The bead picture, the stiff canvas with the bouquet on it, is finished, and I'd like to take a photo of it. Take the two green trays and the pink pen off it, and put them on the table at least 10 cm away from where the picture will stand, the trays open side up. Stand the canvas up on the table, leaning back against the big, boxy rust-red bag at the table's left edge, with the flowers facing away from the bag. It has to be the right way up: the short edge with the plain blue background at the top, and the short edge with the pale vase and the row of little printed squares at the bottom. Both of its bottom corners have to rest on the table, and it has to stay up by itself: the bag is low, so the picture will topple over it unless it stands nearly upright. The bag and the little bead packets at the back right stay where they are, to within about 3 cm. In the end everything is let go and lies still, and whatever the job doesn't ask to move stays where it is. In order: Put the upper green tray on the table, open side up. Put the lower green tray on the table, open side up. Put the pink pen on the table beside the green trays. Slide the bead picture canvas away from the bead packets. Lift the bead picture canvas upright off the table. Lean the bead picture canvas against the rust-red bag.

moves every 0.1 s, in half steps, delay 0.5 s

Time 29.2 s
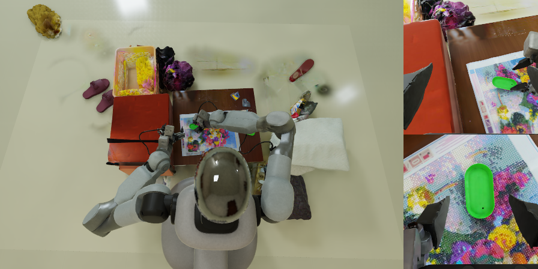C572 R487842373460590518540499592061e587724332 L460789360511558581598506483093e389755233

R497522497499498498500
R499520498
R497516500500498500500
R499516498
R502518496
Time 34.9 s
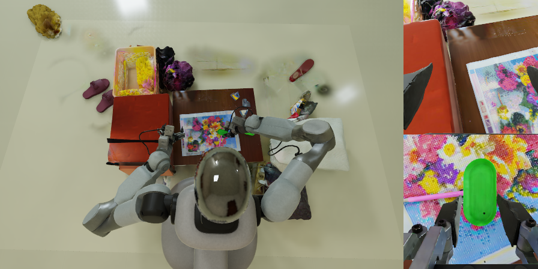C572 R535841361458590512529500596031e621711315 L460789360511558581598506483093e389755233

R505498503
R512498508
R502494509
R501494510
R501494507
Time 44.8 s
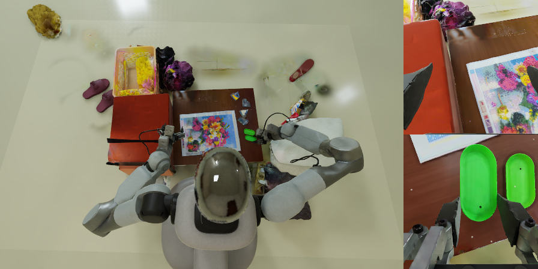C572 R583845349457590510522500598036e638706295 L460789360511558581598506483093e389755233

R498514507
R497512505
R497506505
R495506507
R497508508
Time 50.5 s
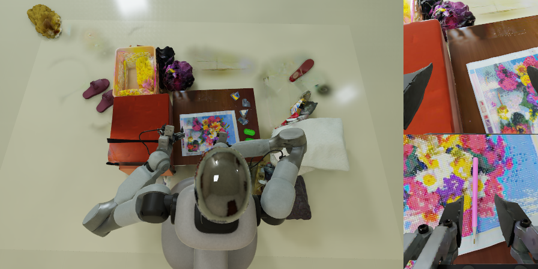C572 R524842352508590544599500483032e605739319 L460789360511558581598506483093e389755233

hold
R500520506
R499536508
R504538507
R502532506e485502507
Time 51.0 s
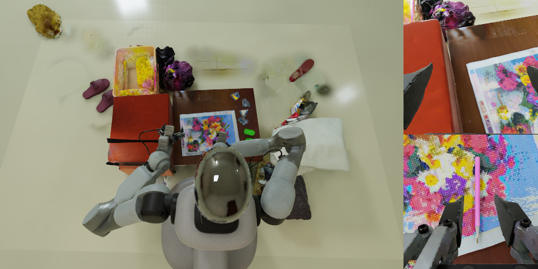C572 R524842352508590543598500482032e604739319 L460789360511558581598506483093e389755233

R502526506e485498510
R502520506
R502516506
R500512503
R500512500
R500512500
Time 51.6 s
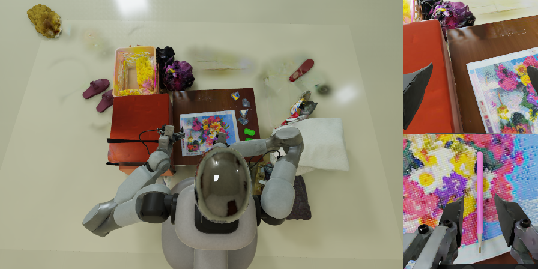C572 R524850353508590543598500483032e602741320 L460789360511558581598506483093e389755233

R499514498
R499512498e488498508
R497508500500500500483e489494509
R498506501500500500483
R500504497500500500481
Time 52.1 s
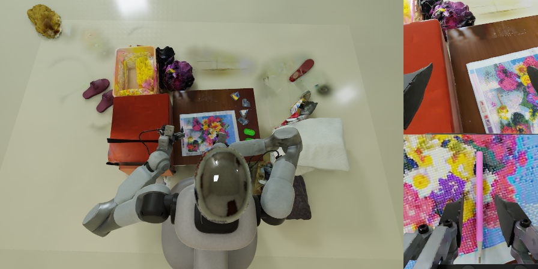C572 R524852354508590543598500482032e601741320 L460789360511558581598506483093e389755233

R502504496499500498489
R502504496499500498486
R500502500500500500491
R500502500500500500495
R500502500500500500495
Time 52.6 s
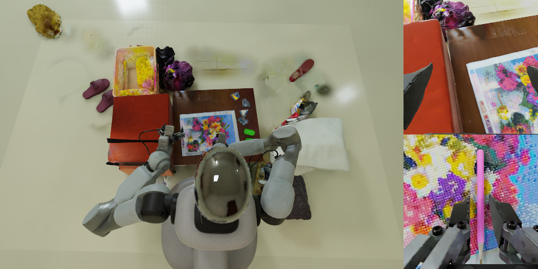C572 R524853355508590544598500482014e600741321 L460789360511558581598506483093e389755233

R500502500500500500495
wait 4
R499472498
R499442498
R507432499501492502495 Le473468523
R514442498501486502495 Le465460533
R533466490500480500495e547448491 L523510517497512508489
R539480487500474500495e555448484 L547522533493522514489
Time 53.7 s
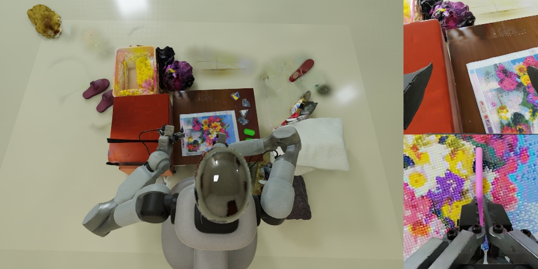C572 R525853354509590543598499482006e601739321 L460789360511558581598506483093e388755234

R539492487502478499495 L540518534495518512491e493504577
R539494487500476500496 L540520534494518511485e491496582
R544494483500470500496 L547524539492524515488
R546494489500478497495 L537520534495518512491
R541496486499478498496 L537520534496518511485e492474589
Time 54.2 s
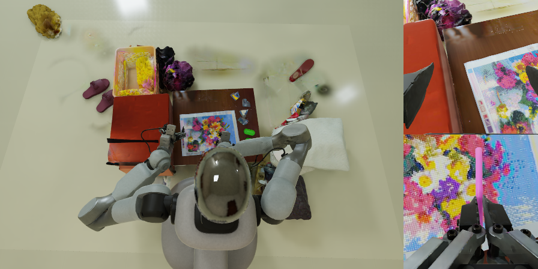C572 R530842352502590544600500495006e609730319 L465791363514561578596510475085e385752242

R542494488500472500496 L548526538493524514488e485444618
R545496488500478500495 L534520537493518514491
R544496486500478500496 L534520537493518514486
R545494485500472500495 L545528537493524516488
R545496488499478498495 L533522535496518514491
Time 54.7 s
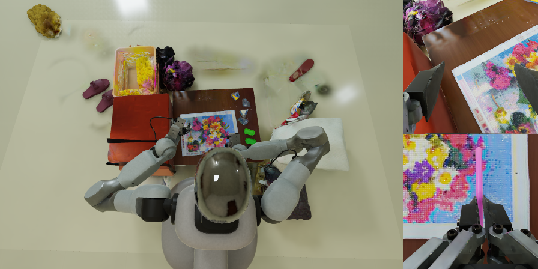C572 R539841348492590544598500518006e622721312 L476796370521567571589517457068e386753263

R543496489500478500496 L530528535495518512487
R543496489503472500496 L538538536492524515489e530442593
R547498491500480497495 L530528538493518514492e529448580
R546498492499480498496 L524532540496516514488
R547494494502472499496 L530546538493522516490
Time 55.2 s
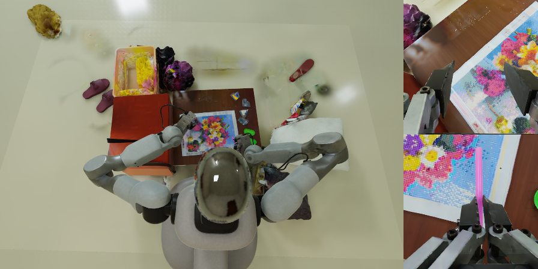C572 R551841343483590540592500540006e632712302 L487801379525573563577525441049e386741288

R553498494502480499495 L524542534493518514493e542462564
R546498495502480499496 L517538541496516514490
R546498492502474499496 L521550540493520514491
R547498494502478499496 L521548537493518514493e556466560
R546500495502482499496 L512548542496516514491e561460559
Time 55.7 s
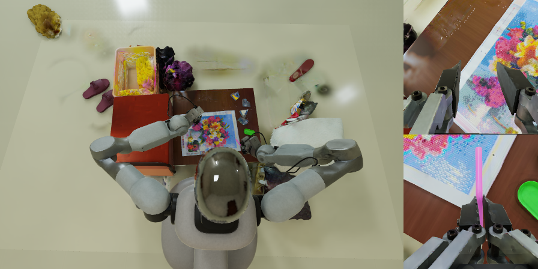C572 R561841339473590535579500561006e639705293 L497811386528581552560528425031e394731307

R543500495500478500496 L515552542495520515493
R541502496502480499496 L512556542495518515495
R534514503502488499496 L512554545496518514493
R520528499500492500496 L512558542495520512494e586482545
R514532498500492497496 L510556542495518512500e589484539
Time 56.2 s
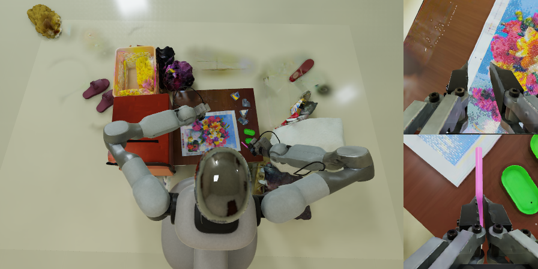C572 R571841335466590529564500577006e642701286 L504822394527586543543529414020e408724322

R509520498 L497530534499508511500
R501514502 L496524530499506508492
R500516503 L507528523497510508493
R500516503 L510530523498510507500
R501512504 L503528519498508507500
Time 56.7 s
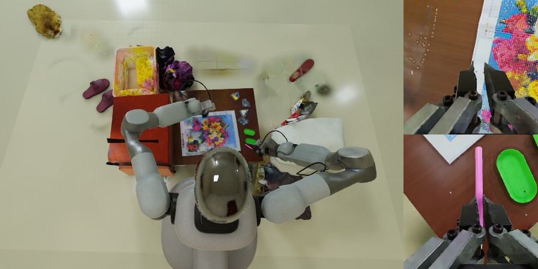C572 R579845334463590524554500584006e643701285 L510837402525591532522527406008e426721332

R498510504 L497524515498506507500
R498506504 L503518513498504504500
R498506504 L502514511500504503500
R500504506 L499514508500504503500
R500502506 L498510504
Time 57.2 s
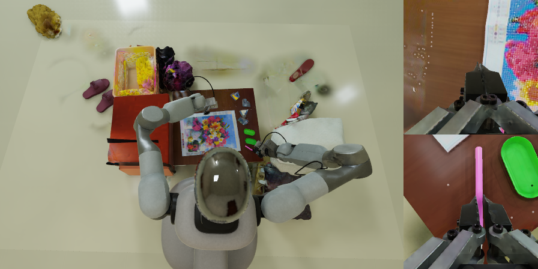C572 R579849333463590523554500584006e641703289 L512843407521593528513526404000e438722336

R498506504 L498506501
R498510504
R498508504
R500502506501500502518
R500498506501500502518
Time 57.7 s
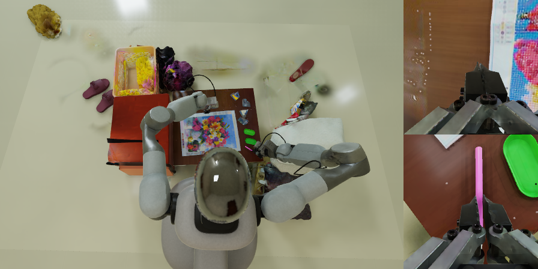C572 R579851333464590523554500584006e640704290 L512846410520594527509526404000e444724337

R500498503500500500515
R497498503500500500506
R497498503
R497498503
R497498503
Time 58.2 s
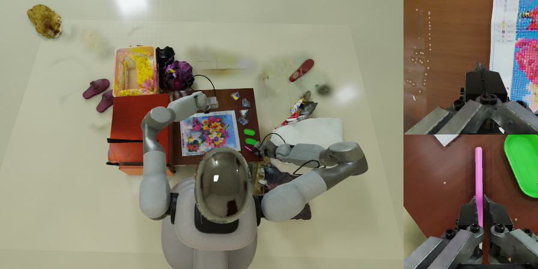C572 R579853333463590524554500584018e640705291 L512847410520594527509526404000e444725337

R497498503
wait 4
L501514502
L501524502
L499526498
L497516503
L498512504
L498512501
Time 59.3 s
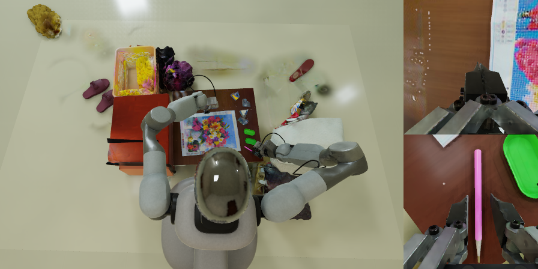C572 R579853334463590524554500584023e640705292 L513847410520594527509526404000e445725337

L499514498
L500510500
L500506503e498518494
L500504503e496518495
L498506501
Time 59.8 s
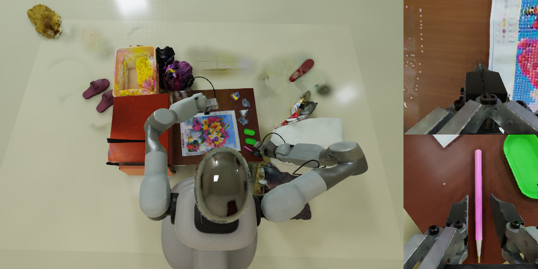C572 R579853333463590524554500584023e640705292 L512852410520594527509526404000e447729336

L497506500
L497508500
L497508497
L496506495
L498506494
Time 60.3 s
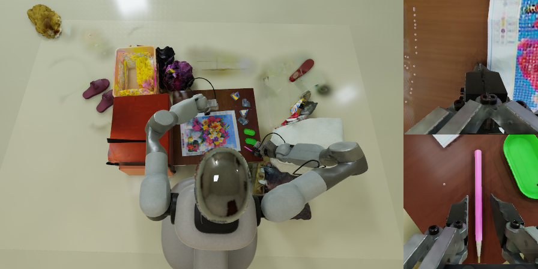C572 R579853334463590524554500584023e640705292 L513854410520594527509526404000e447732335

L498506494
L498506494
L498506494
L498506494
L498506494
L498506494
L498506494
L498506494
L498506494
L498506494
R500470500 L498504489
R500440500 L498502483
R500446500 L500500482
R494458490498506510500 L501502480
R493458480495510515500 L503502479
R492466475491516521500 L503500476
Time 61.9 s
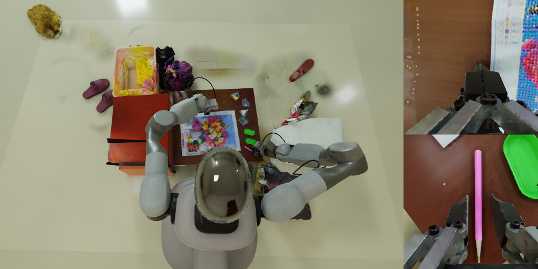C572 R579851334463590523554500584023e641704289 L513854410520594528509527404000e447732335

R487478472489520528500 L505500475
R487486466488522529506 L506502476
R494490466488522529506 L506500476
R493490467488522529507 L506500474
R495492467487522527505 L506500474
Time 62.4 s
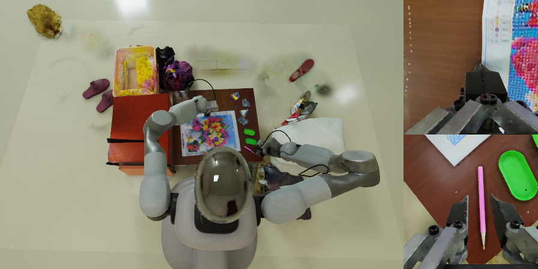C572 R577838332456587524559508581023e645700279 L513854407520594528509527404000e444731335

R494490468488520529505 L506500474
R494490468489520528500 L505500472497502500500
R495492467489522528500 L506500471
R493490467488522529500 L505500472500502500500
R494490466487522527505 L503500473500502500500
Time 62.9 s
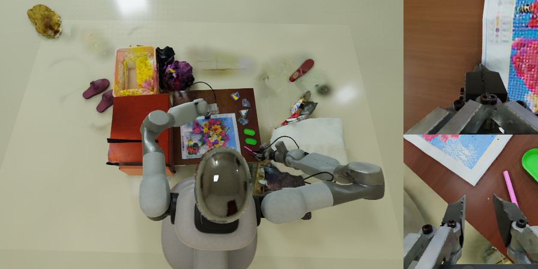C572 R572833324439575525567533566030e648702269 L513854402520594528509527404000e442730335

R494490466487520527505 L505500472497504500500
R491490465488520529506 L505500472
R493492464489520528500 L503500473
R490492464488520526505 L503500473
R490492464487520527500 L505500472500502500500
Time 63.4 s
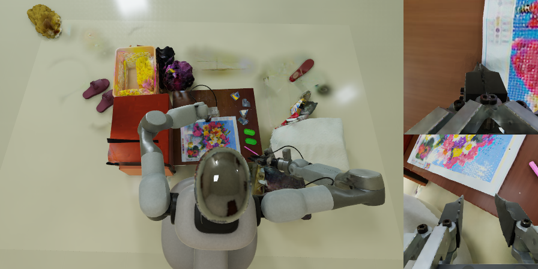C572 R568827318426559531566557548034e649705264 L514854396520594528508526404000e439730334

R490494464488520529500 L505500472
R491500462488520529500 L505502472497502500500
R491510462487518527500 L503502473e500488503
R491518465487518527500 L503500473500502500500e500486503
R491528465489518528500 L503500473
